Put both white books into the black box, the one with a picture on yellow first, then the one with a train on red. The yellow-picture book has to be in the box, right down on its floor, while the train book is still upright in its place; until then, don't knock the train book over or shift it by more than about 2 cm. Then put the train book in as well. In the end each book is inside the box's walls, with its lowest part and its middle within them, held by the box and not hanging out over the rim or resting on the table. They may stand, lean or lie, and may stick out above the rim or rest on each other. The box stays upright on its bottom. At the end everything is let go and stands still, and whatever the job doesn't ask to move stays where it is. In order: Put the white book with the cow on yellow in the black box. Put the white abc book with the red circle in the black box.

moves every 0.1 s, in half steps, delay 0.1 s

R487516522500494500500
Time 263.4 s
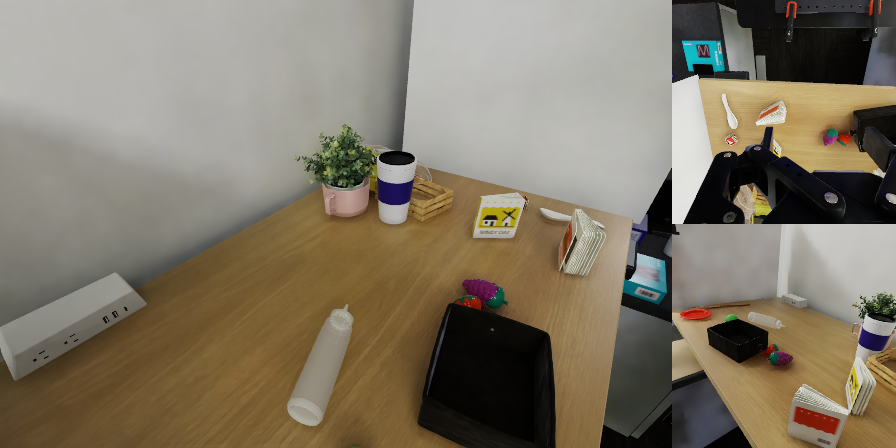C533 R627507333499599513437509423088e713458243

R473530544498490498500
R459544563498484498500
R455554576496480497500
R454556582496478497500
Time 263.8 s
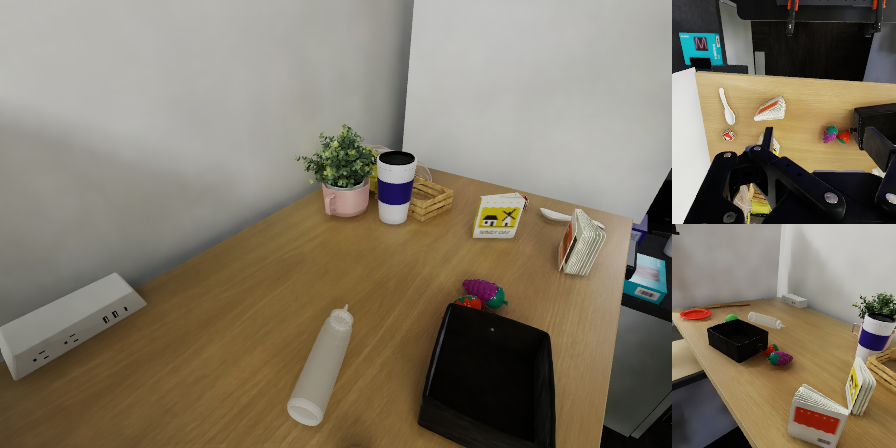C533 R624511338498599512440508420088e711455246

R466540567498484496500
R466534567498484496500
R462530571500482496500
R457534580500478498500
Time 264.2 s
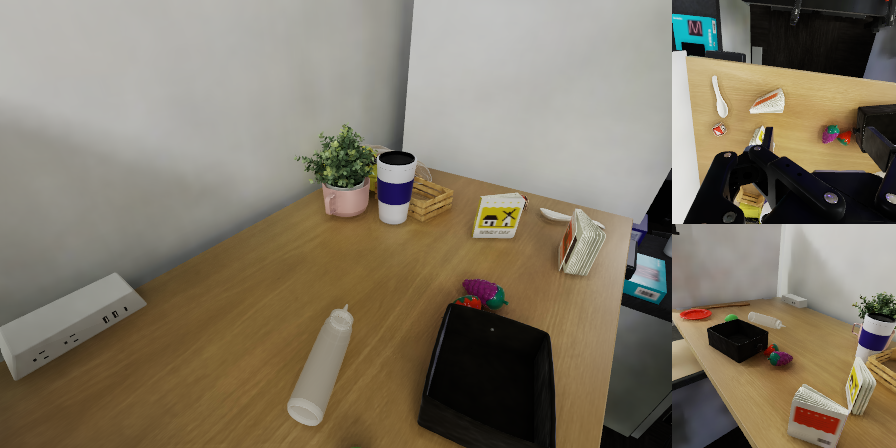C533 R618519347498600509446507416088e704449254

R468528566500482498500
R466532569498482496500
R463534573498482496500
R455538580500480496500
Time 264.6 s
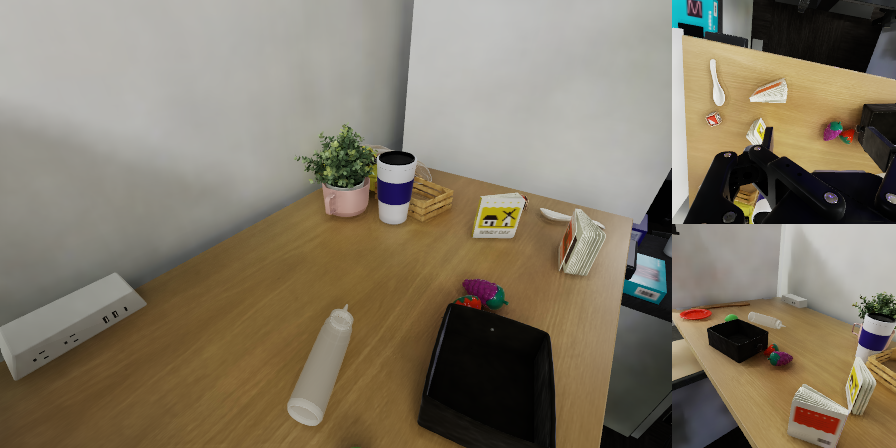C533 R613525355498600508452506412088e696445262

R464530567500484498500
R462532569498482496500
R458534572498482498500
R453538578498480498500
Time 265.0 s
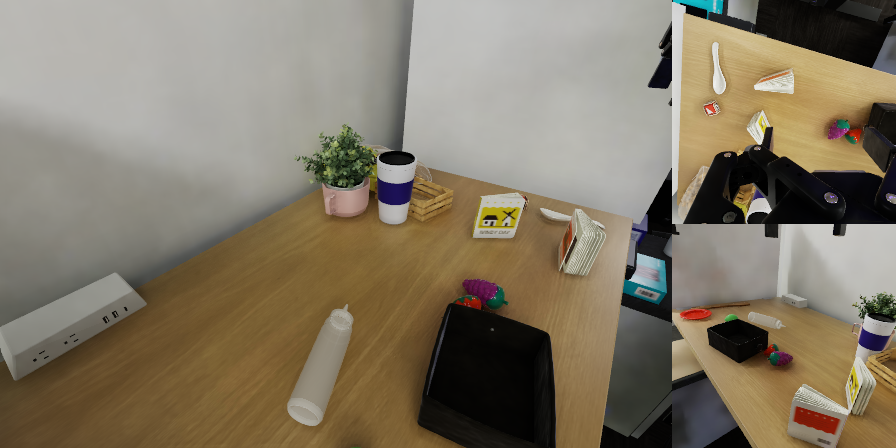C533 R608530364499600507459506409088e688442271

R459530563498484500500
R455534564496484500500
R452538568496482500500
R449542575494480501500
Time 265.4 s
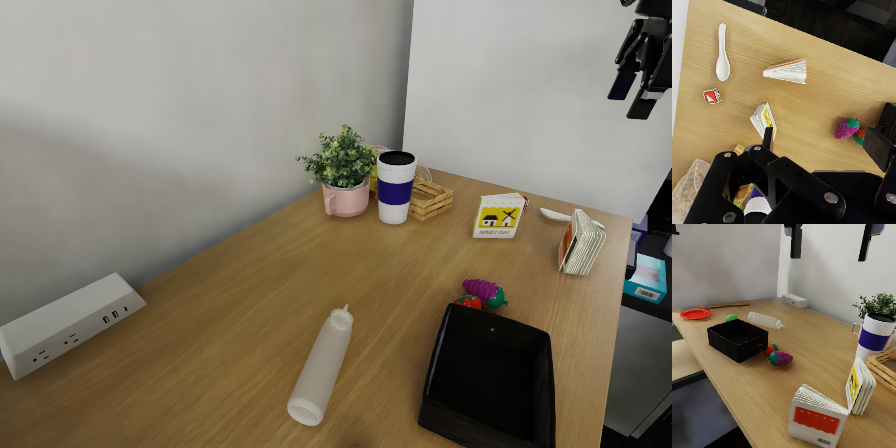C533 R603536372500600507466506406088e679441279

R457534562496484500500
R455538564496484500500
R454542566496482500500
R450548573496480502500
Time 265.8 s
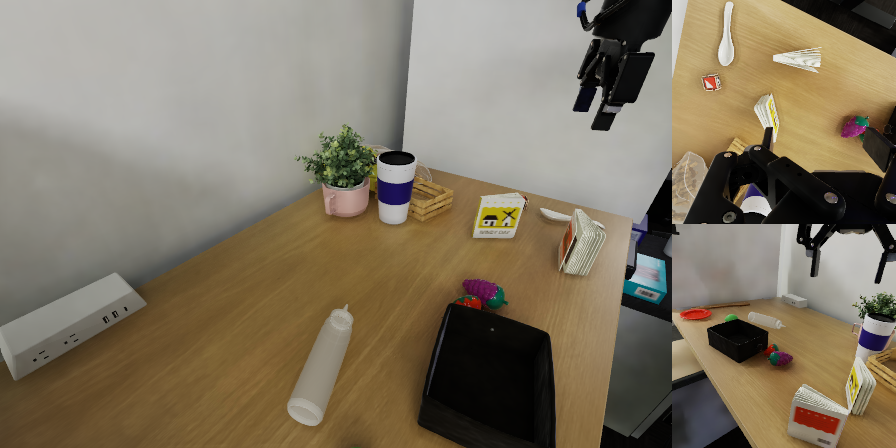C533 R598542380500600505473505404088e669442287

R459538561496484502500
R459546561496484500500
R459552561496482500500
R456560568496480500500
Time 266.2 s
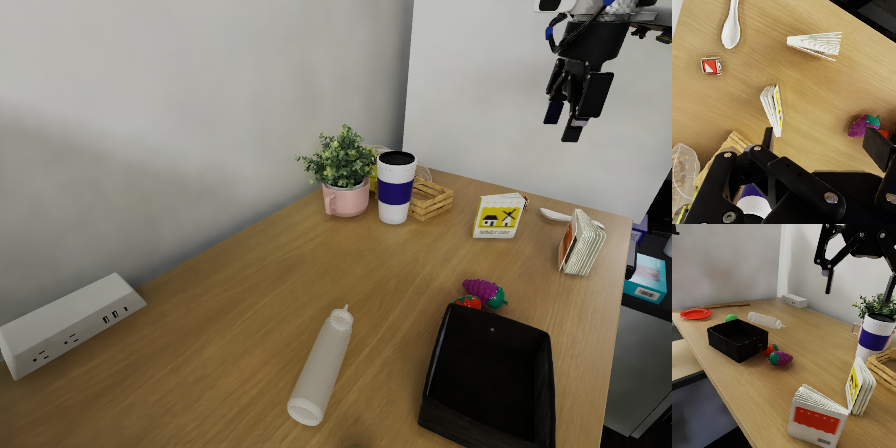C533 R593550388500600503480503402088e660444294

R465548557498486502500
R469556556498486500500
R472562554498484502500
R472564550498482502500
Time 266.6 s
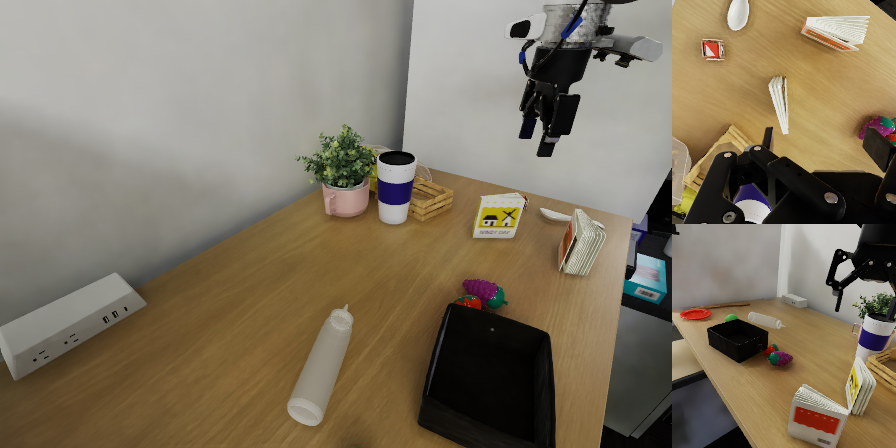C533 R589558394501600501487502401088e652449301

R475558545498484502500
R478552537498488502500
R481542526499492504500
R484534520499492504500
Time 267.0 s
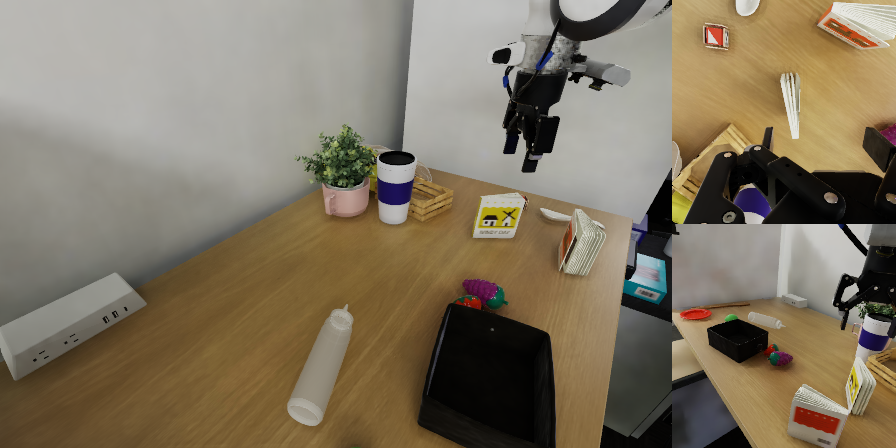C533 R587568399502600501493501400088e645453306

R486528516499494504500
R488522514499494504500
R488518514499496504500
R487516512499496504500
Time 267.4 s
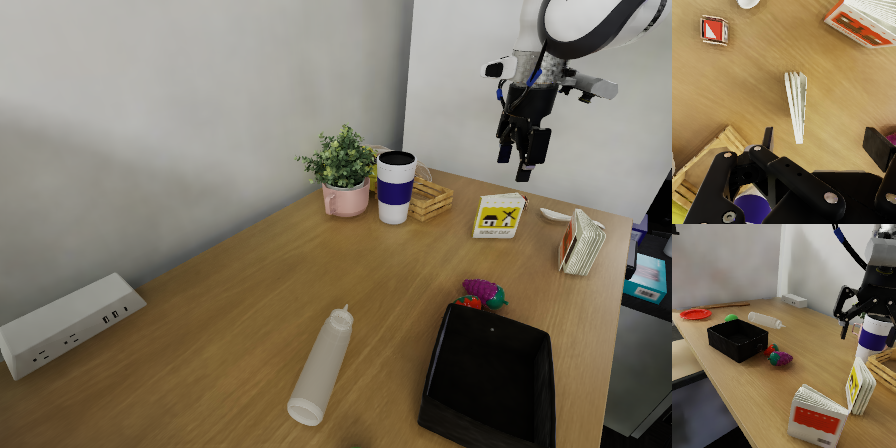C533 R586572400502600500495500400088e643455309

R489516511499496506500
R489518511499496506500
R491512511501496506500
R491506509
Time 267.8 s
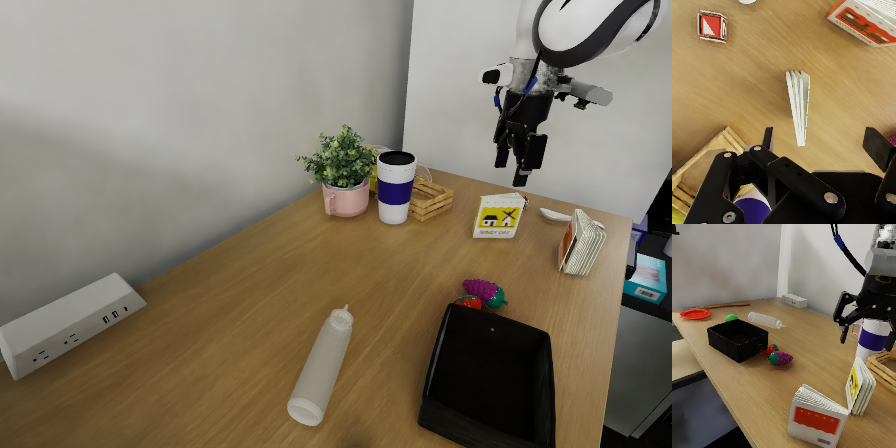C533 R585575401502600500496500400088e642457310

R491502507
R491498507
R493498507
R493498507
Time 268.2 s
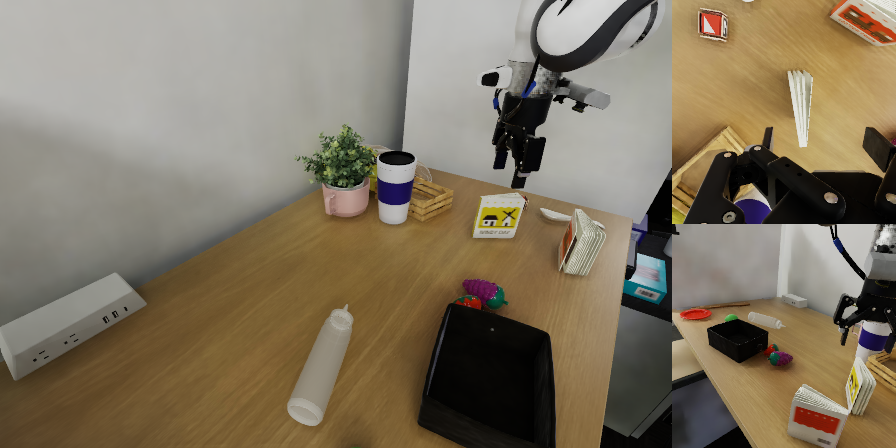C533 R585576401502600500496500400088e642457310

R495498505
R497498504
hold
hold
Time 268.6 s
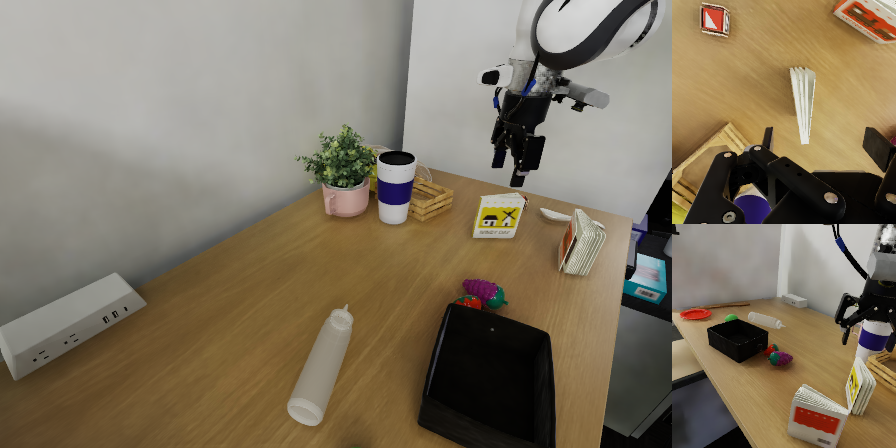C533 R584576402500600500497500400088e642457311

hold
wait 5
R500522504498496498500
R503546508498492498500
R503544508498492498500
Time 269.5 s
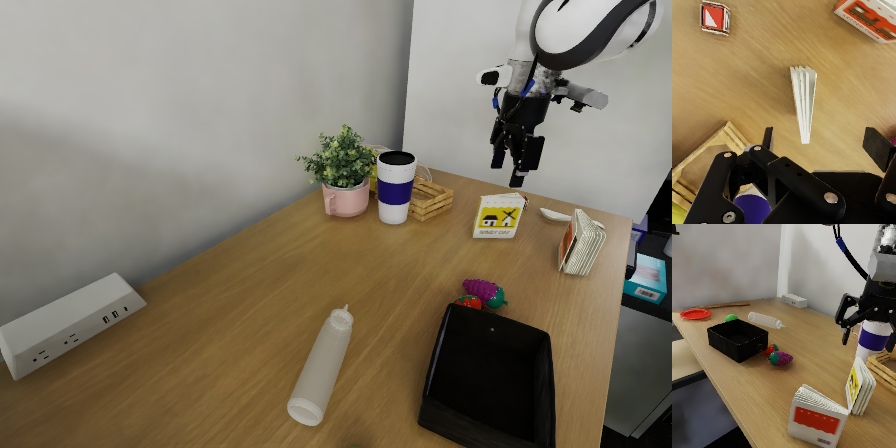C533 R584577402500600500498500400088e641458311

R501552508500494498500
R499548506500494500500
R497544504
R499538504500494500500
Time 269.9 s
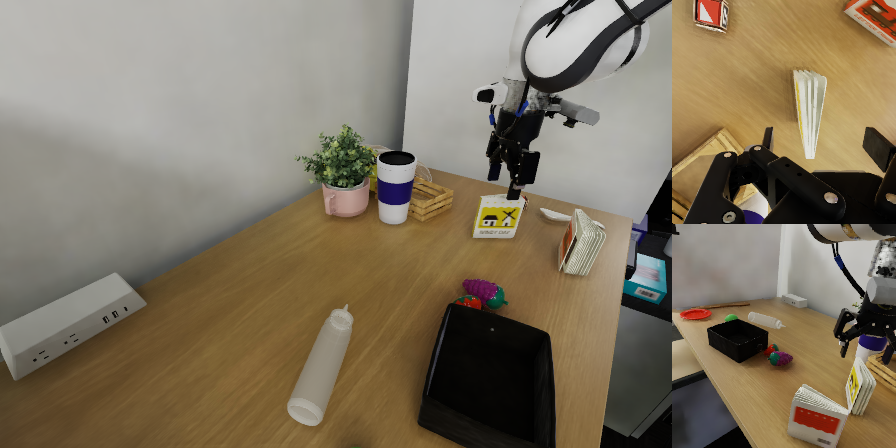C533 R585584403501600499501499400088e639460314

R500526504
R500522504
R498518502
R498518500
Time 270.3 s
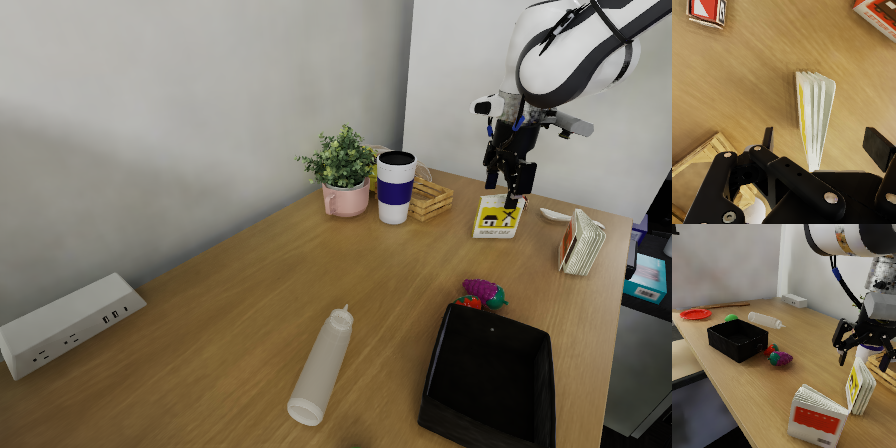C533 R585589403501600499503499400088e638463316

R498518500
R498518500
R498518500
R500512500500500500460
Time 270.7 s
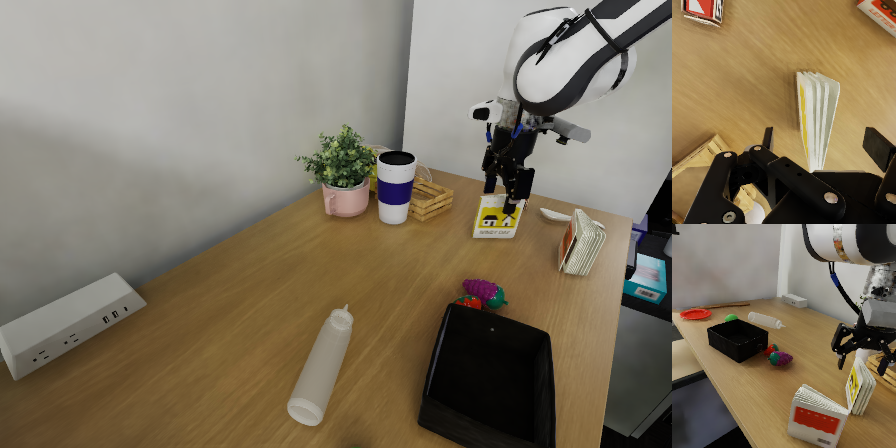C533 R585592403501600499503499400088e637464317

R500506500500500500460
R500502500500500502460
R498498500500500502460
R500498500500500502460
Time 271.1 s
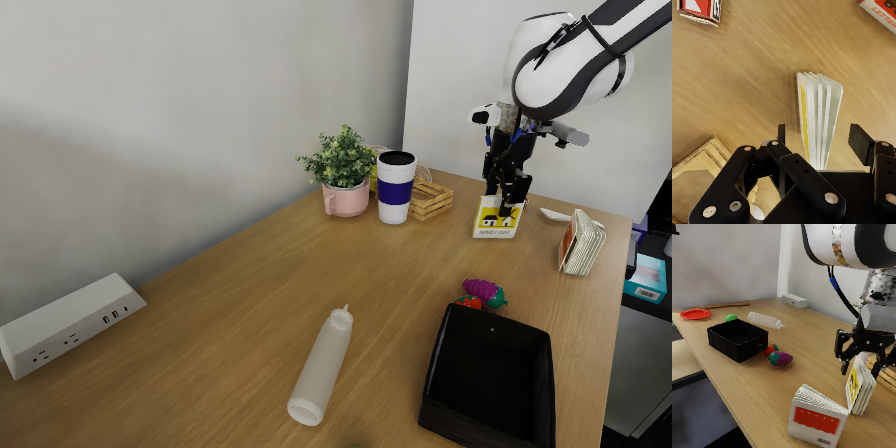C533 R585593403501600499503499400061e636464317

R500498500500500500460
R500498498500500500460
R500498498500500500462
R500498498500500500471
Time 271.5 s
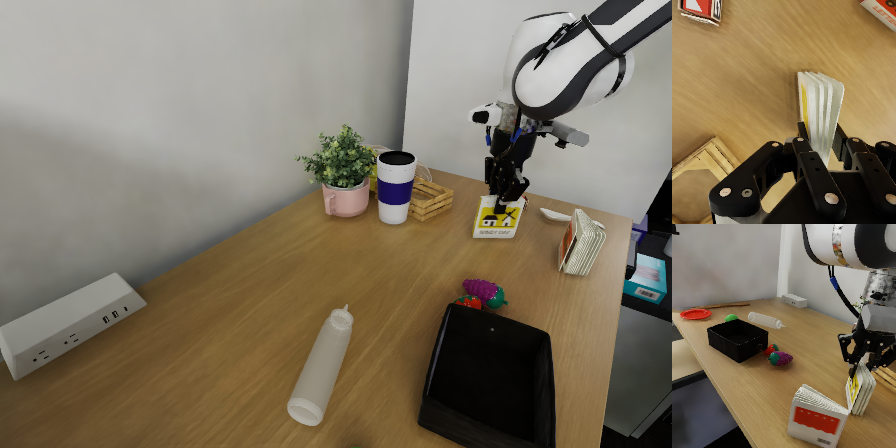C533 R585593403501600499503499400024e637464317

R502498500500500500481
R502498500500500500481
R502498500500500500481
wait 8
R500470498
R500440498
R500396496
R503362490498502498490
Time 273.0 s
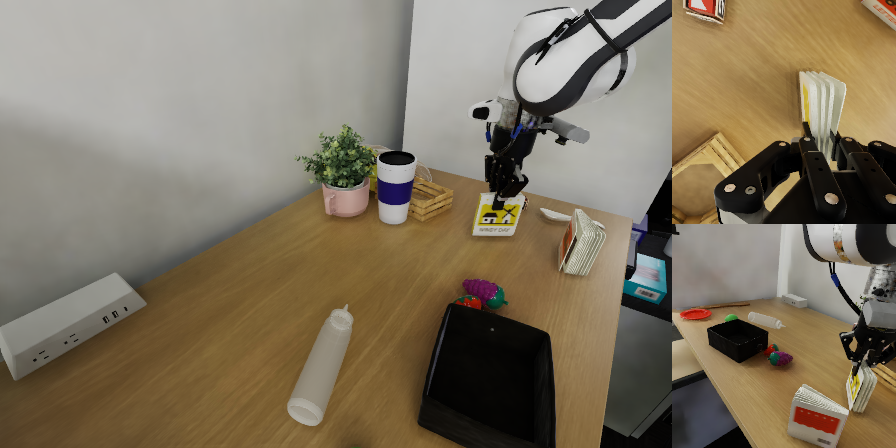C533 R584590404499600500503500400018e638463316

R495358460498508496490
R488368431499516494490
R481414410499518492490
R477456394501518492490
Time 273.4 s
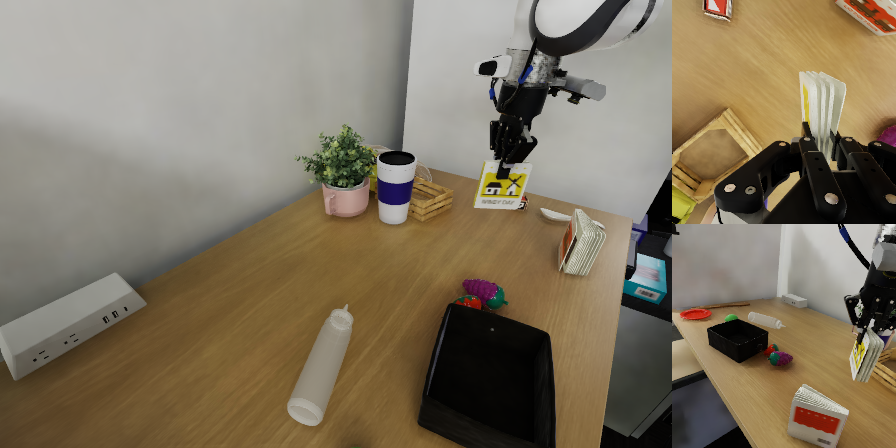C533 R580570400497600499501499400018e643456310

R478488390501518492490
R494502418501514492490
R492504422501516492490
R491500427503516494490
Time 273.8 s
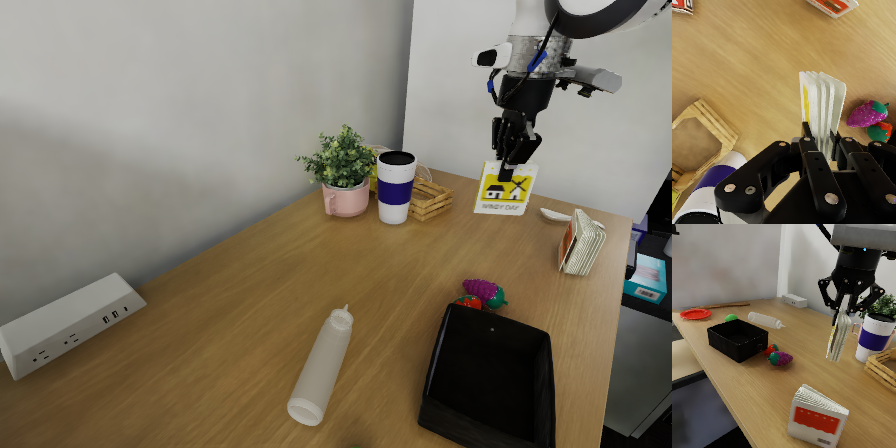C533 R574567386498600498495497400018e645452303

R482498418505518495490
R488496433505514495490
R485496429505514495490
R485496425506514497490
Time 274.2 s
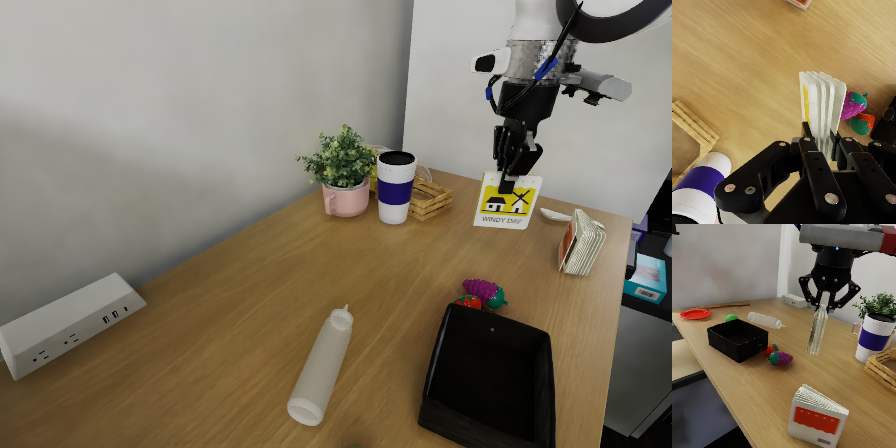C533 R570567375499600497489497401018e646450299

R480498418506516497490
R486498435506514497490
R486496431506514497490
R483496430506516497490
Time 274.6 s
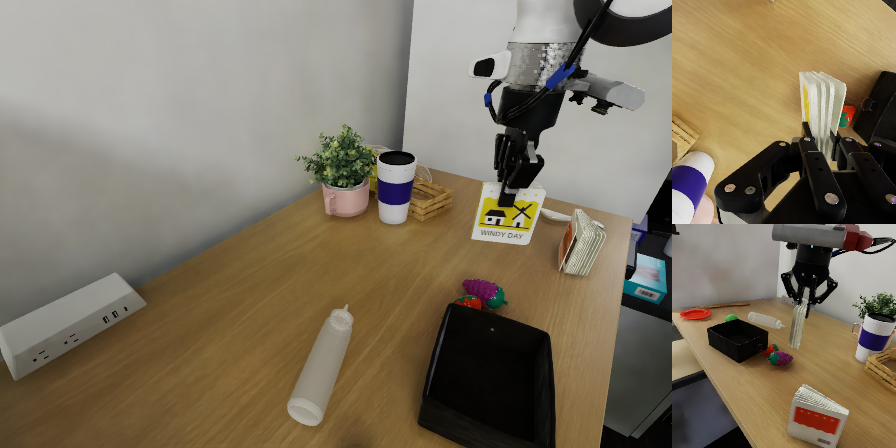C533 R566567364499600497484497401018e647448296

R480496420505516495490
R486498437507514495490
R484498435508514497490
R482498432506516497490
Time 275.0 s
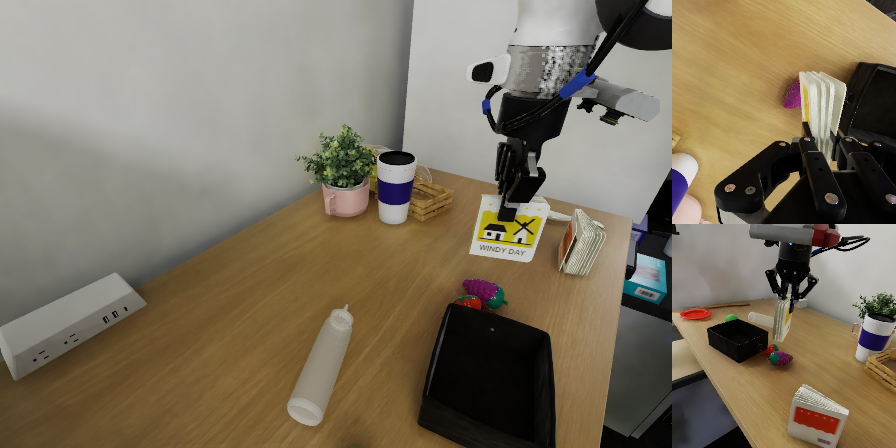C533 R561567354499600497479497402018e648447293

R478498422506516497490
R486496439506514497490
R484496435506514497490
R482496434508516497490
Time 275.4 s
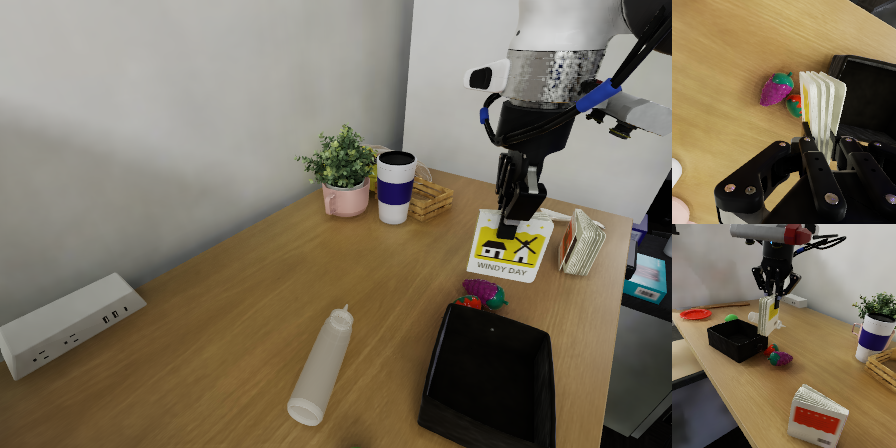C533 R557567343499600497474497403018e648447290

R479498424508516497490
R485498441508514497490
R482498438506514499490
R482498436506516499490
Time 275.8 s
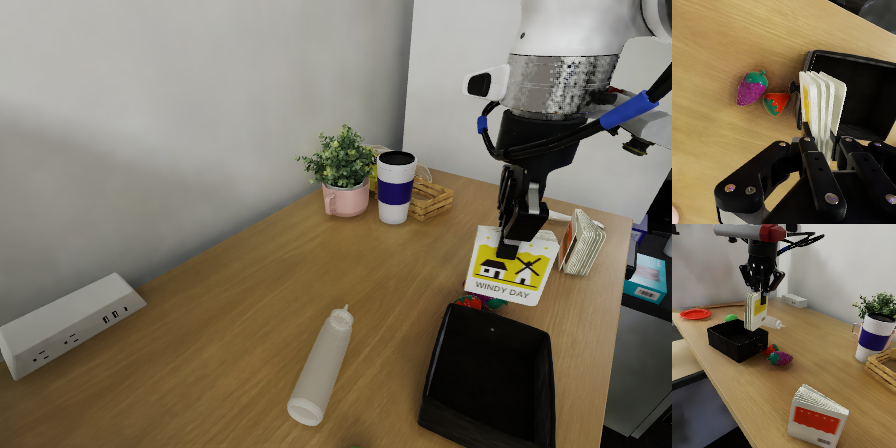C533 R552567332500600497470497405018e648446288

R477498426506518499490
R483498442506514497490
R482500438506514497490
R481500440506514497490
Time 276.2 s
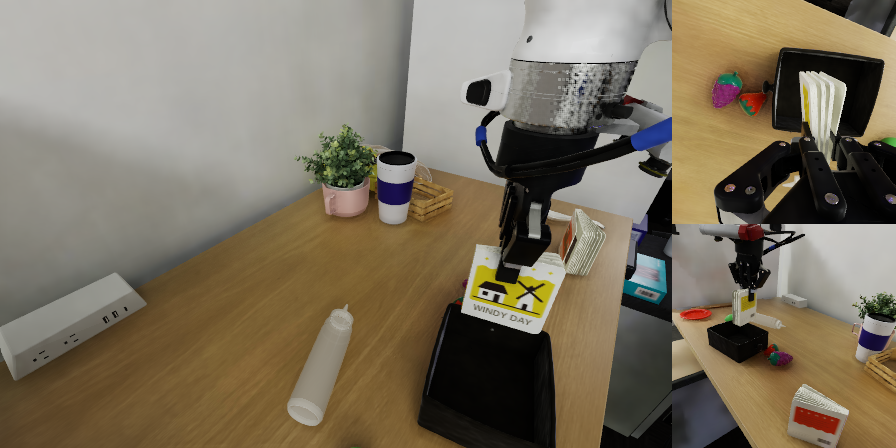C533 R548567321499600497464497407018e648446286

R481500440508516497490
R479502444508514497490
R482508454508512499490
R484512468506510499490
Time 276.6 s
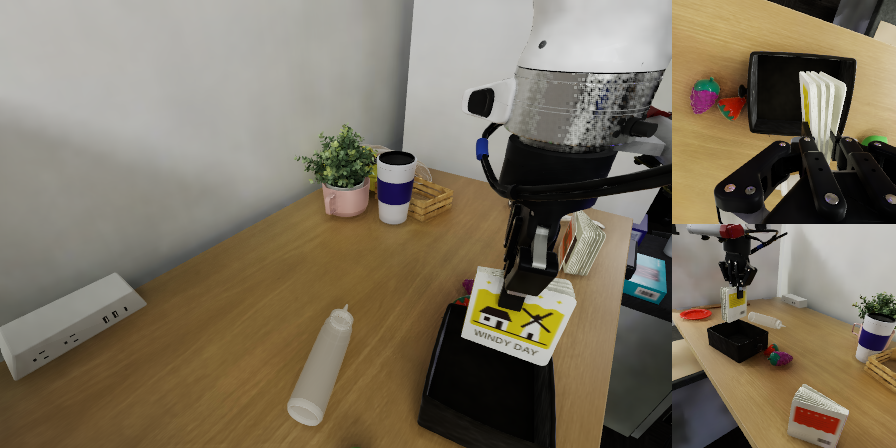C533 R545567311500600497460497408018e647446284

R487516477506508499490
R490520485506508497490
R490522487506508497490
R491522489506508497490
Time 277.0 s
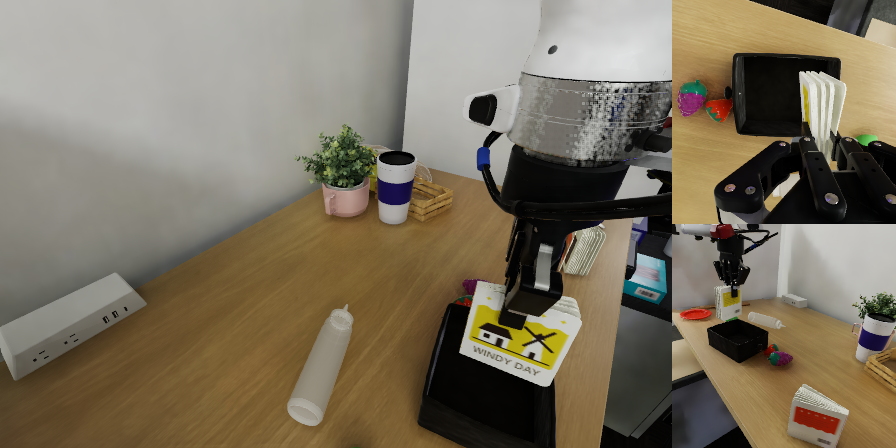C533 R543567307499600497458497409018e646447283

R491522489506506497490
R489520489506506497490
R489518491506506497490
R491514495506506499490
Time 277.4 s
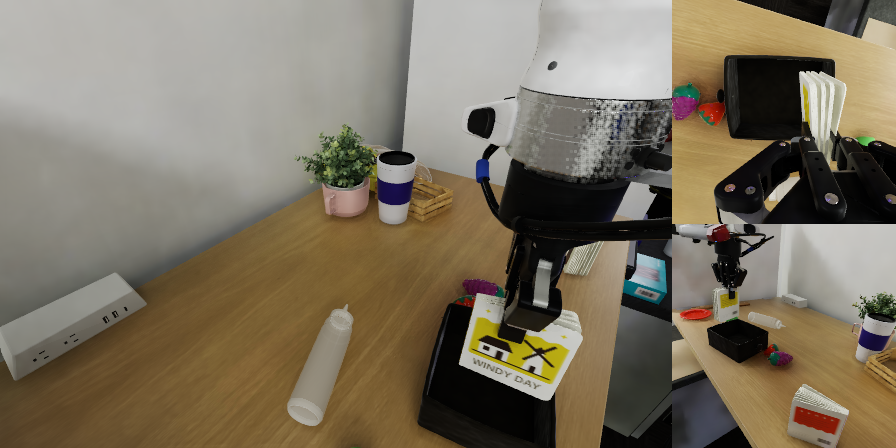C533 R542569304500600497457497410018e645447283

R492512501506506499490
R495510505506506497490
R497510504506504497490
R497510504506504497490
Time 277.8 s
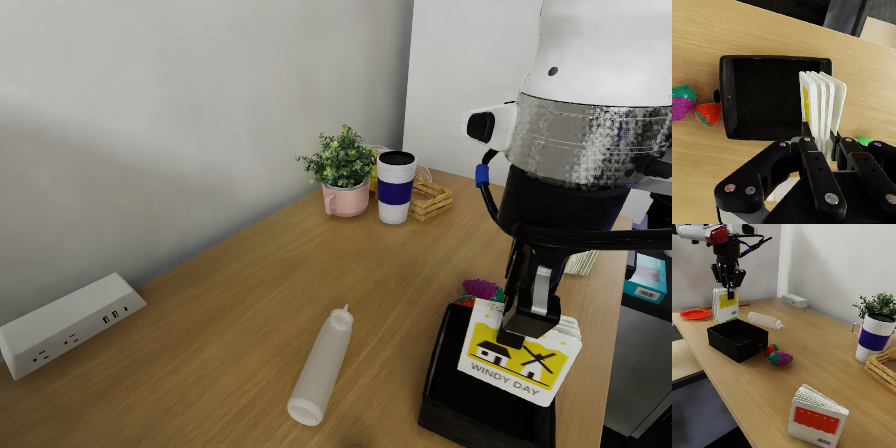C533 R542569303499600497457497410018e645447283

R497510504506504497490
R495508505506504497490
R494506503
R495502505
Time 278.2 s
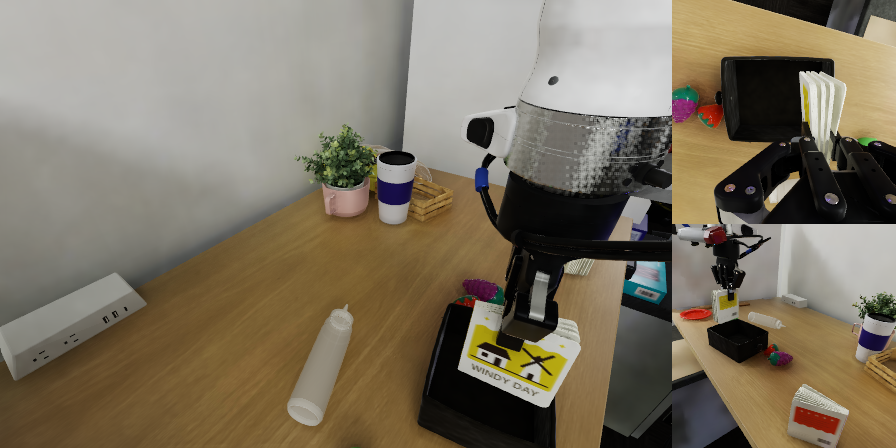C533 R542571303500600499456499410018e644447283

R495500505
R497498506
R499498504
hold
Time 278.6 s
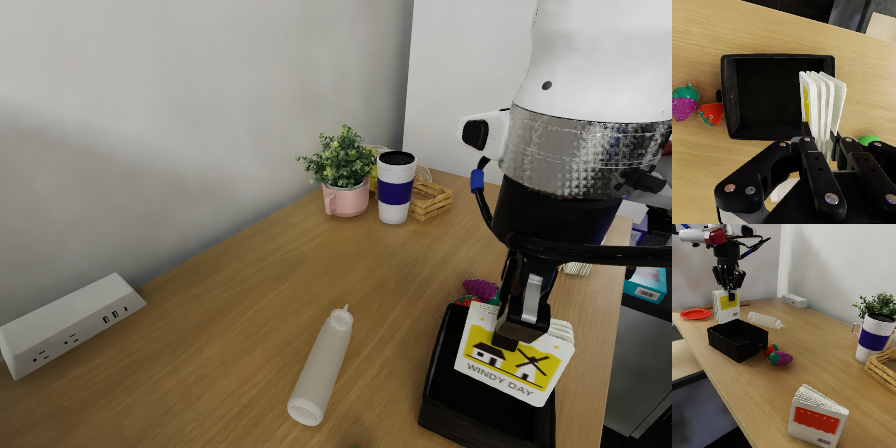C533 R541571304500600500455500411018e643448283

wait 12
R496522502
R489542505
R489568505
R485580506
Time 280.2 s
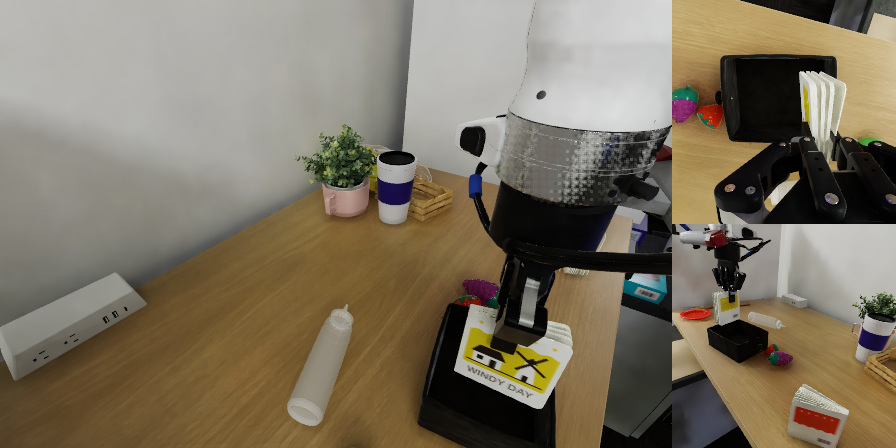C533 R541573304501600500455500411018e642449283

R485570506
R487562506
R488550503
R488540503
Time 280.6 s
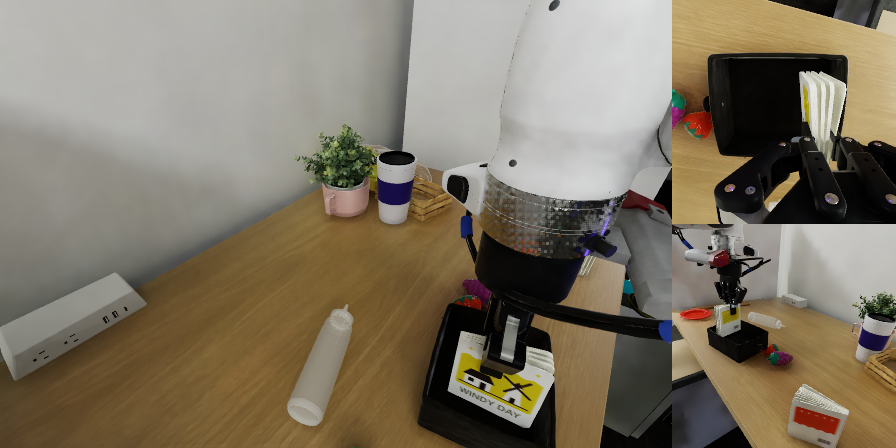C533 R541584304503600499455501411018e636452284

R488534503
R490522503
R490518503
R490518503
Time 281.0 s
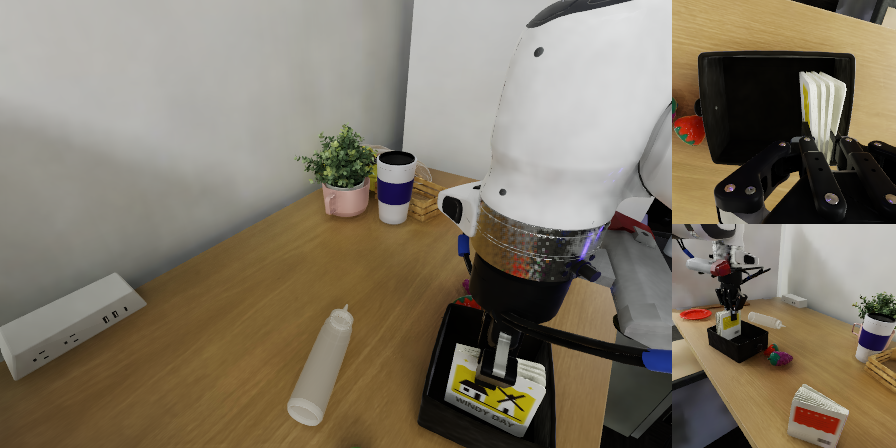C533 R540589304503600499455501411018e633454285

R490518503
R490518503
R496514502
R502508502
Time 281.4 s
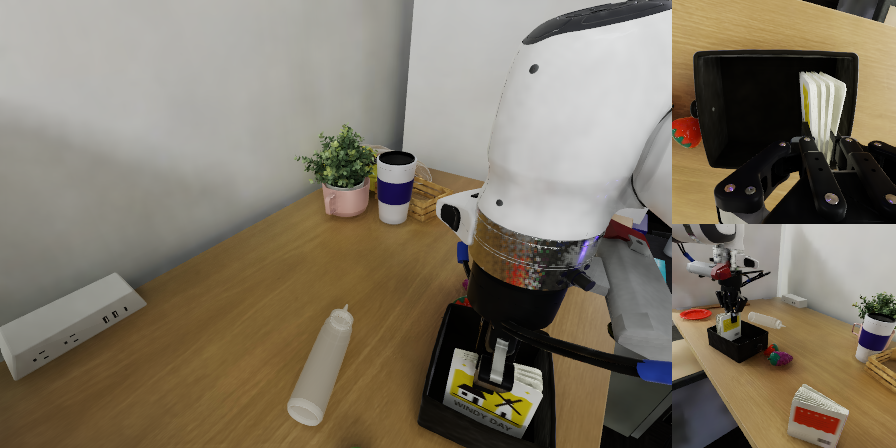C533 R540591304502600499455501411018e632454285

R502504502501500506530
R500502502501500506530
R502502500500500504530
R502502500500500504521
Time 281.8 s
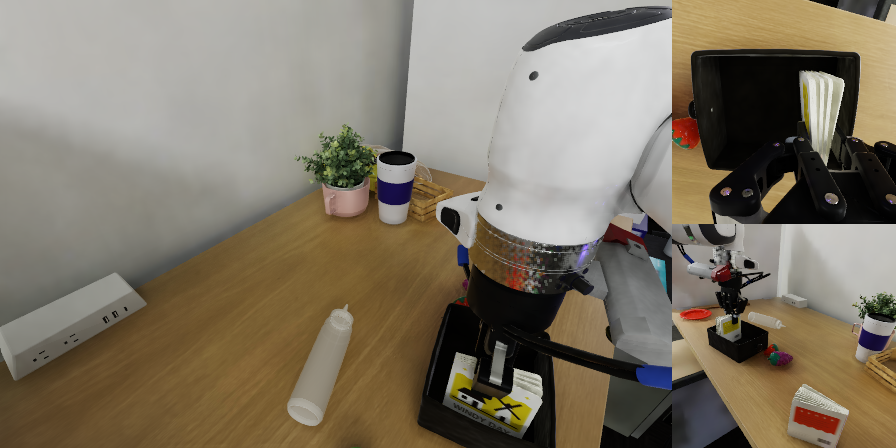C533 R540591304502600499455500411031e631455286

R502502500500500504512
hold
hold
hold
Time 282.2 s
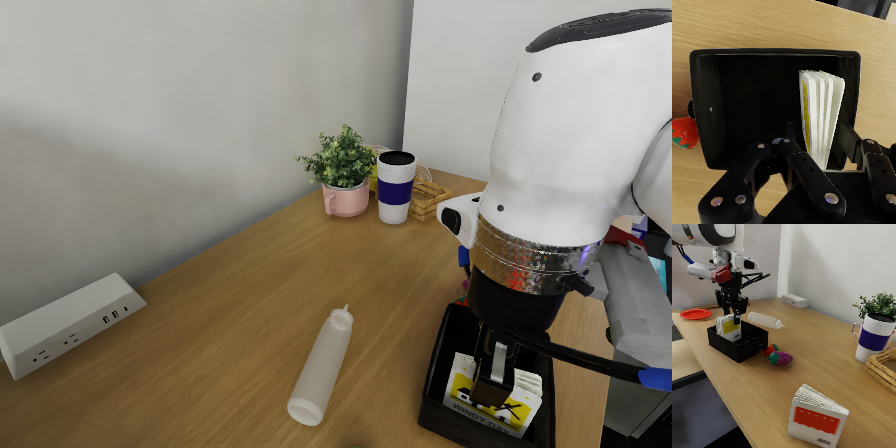C533 R540592304501600500455500411048e631455286

R504498500
R502496502
R502494502
R502494502
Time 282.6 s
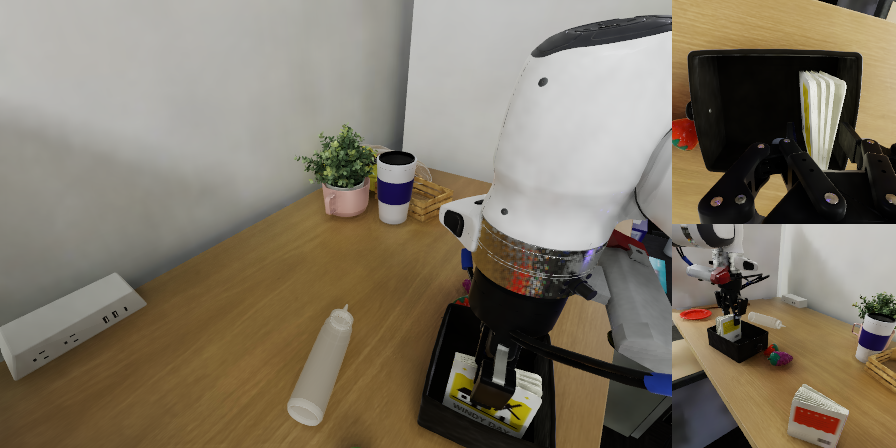C533 R540592304500600500455500411048e631455286

R502494500
R502496500
hold
hold
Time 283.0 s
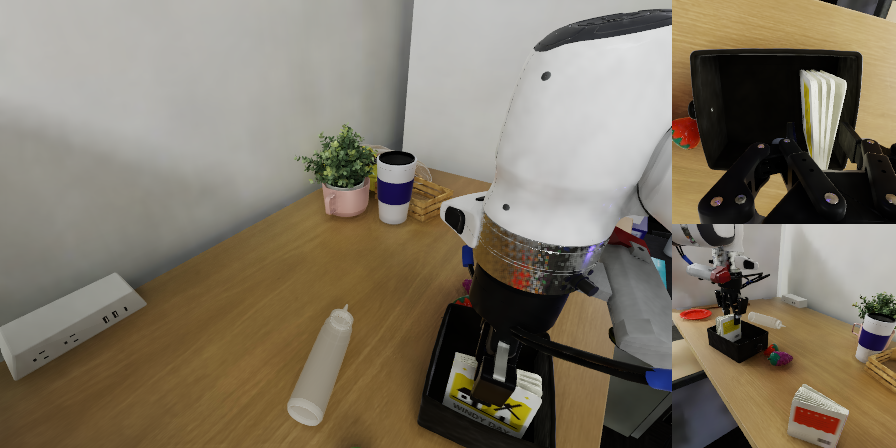C533 R540592305500600500455500411048e632454285

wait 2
R500470498
R500440498
R506398503500504500500
R513366508500508498500
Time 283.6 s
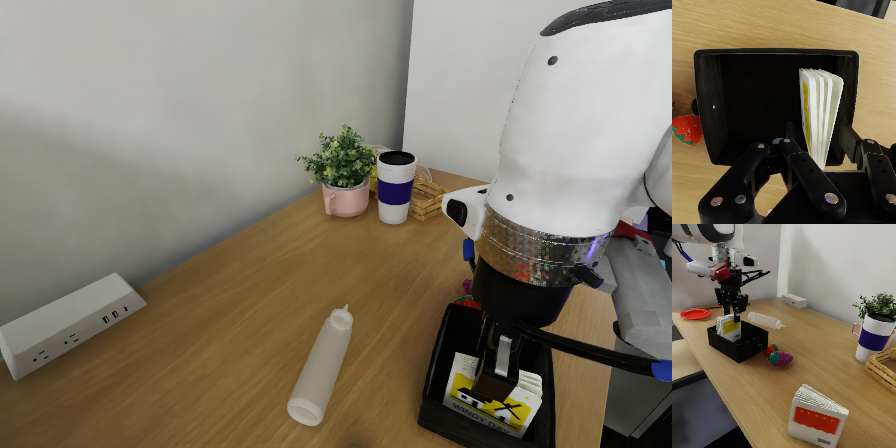C533 R540588305499600500455500411048e634453285

R534384528500520498515
R550414544498532498515
R559452551498536498512
R570484558498540496514
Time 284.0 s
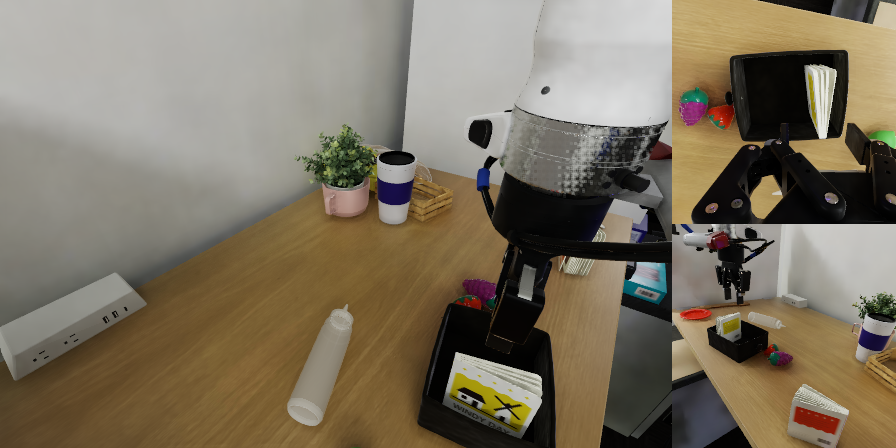C533 R544572310499600501448500414062e645447284

R574502557496542497511
R571506556496542497508
R569506556496542499511
R565504556496542500511
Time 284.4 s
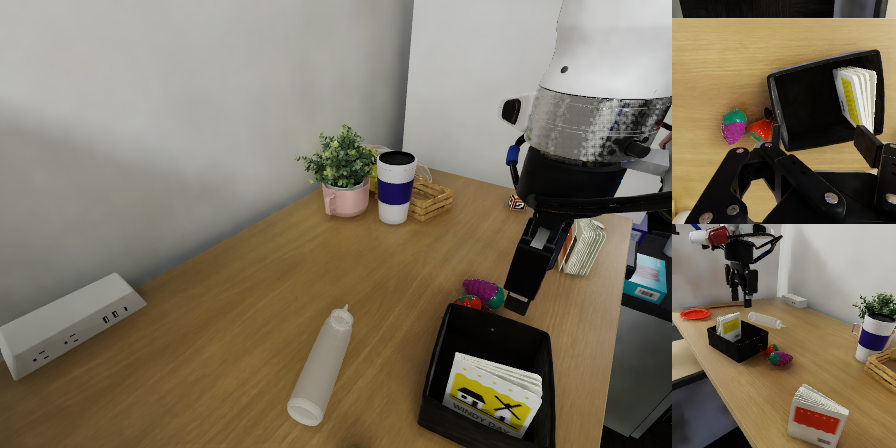C533 R554571320501600501434501425076e650445284

R561502555498542502508
R561502557499542504500
R562502559499542504500
R560502559499542504500
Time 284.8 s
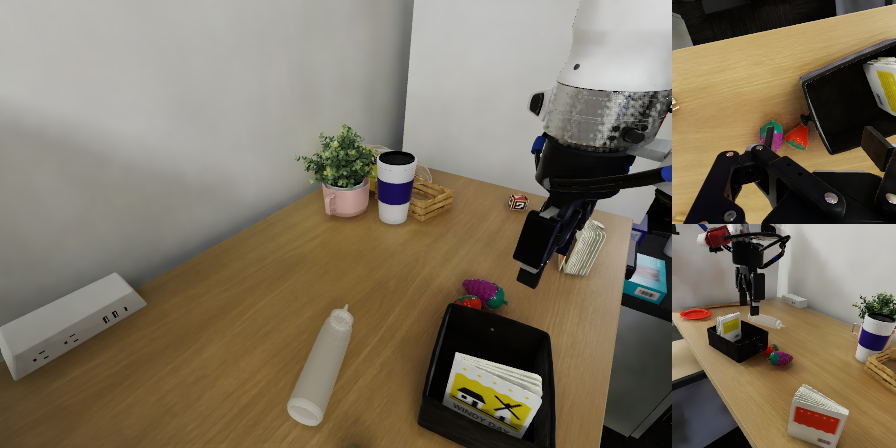C533 R565572330502600500421502438085e655444285

R560502561499542504500
R558502563499544504500
R556502562499542504500
R556502564499542504500
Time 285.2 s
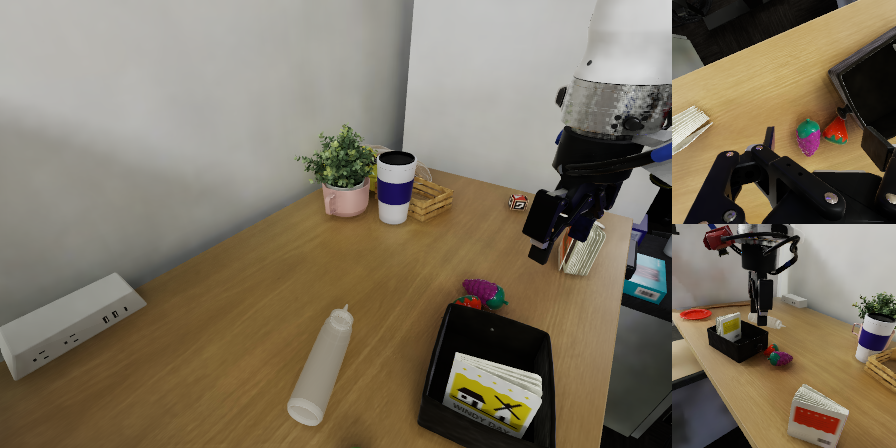C533 R575573340502600500411502454085e658443286

R556502564500542504500
R554502564500542504500
R556504566500542504500
R559504567500542504500
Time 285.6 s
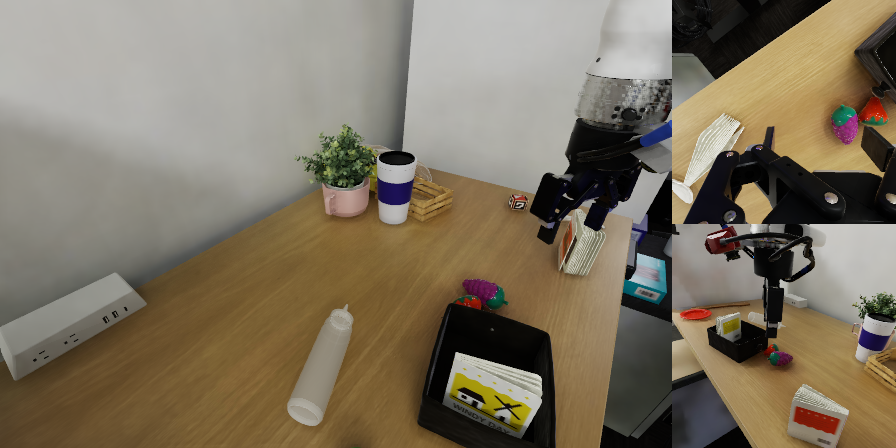C533 R585574349502600500404501472085e661443288

R557502568500542504500
R557502568500542504500
R557502568500542504500
R555502568500542502500
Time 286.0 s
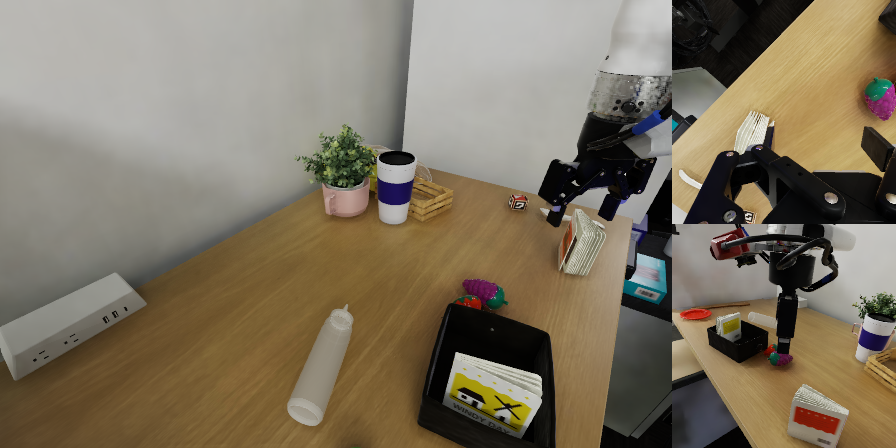C533 R595575359501600499401501490085e663443289

R555504570500542502500
R551506568500542502500
R544506567500538502500
R531508557500532502500
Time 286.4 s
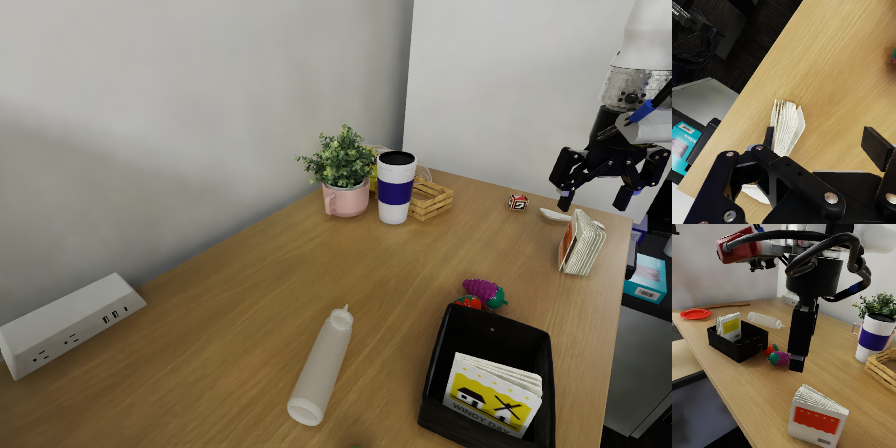C533 R606575368501600499400501508085e664443291

R522508552500528502500
R514510547500524502500
R508510545500522502500
R505508542500520502500
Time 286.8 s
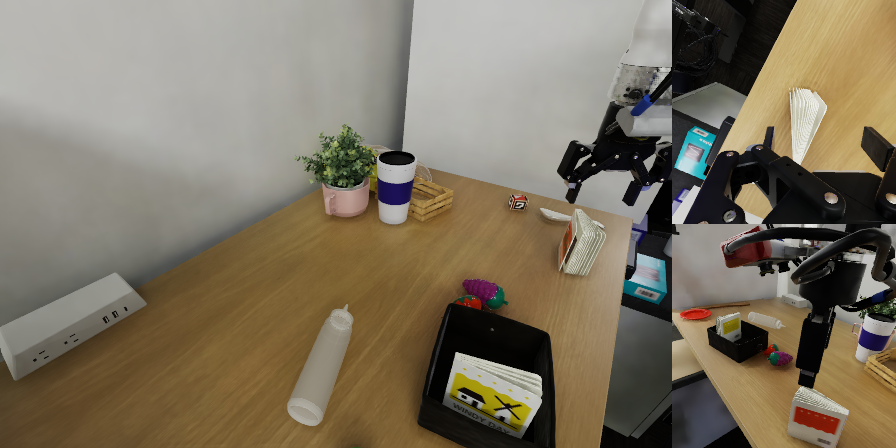C533 R612575373501600500402501519085e665443292

R501508540500518502500
R499508538500518502500
R498508536500516502500
R498508536500516502500
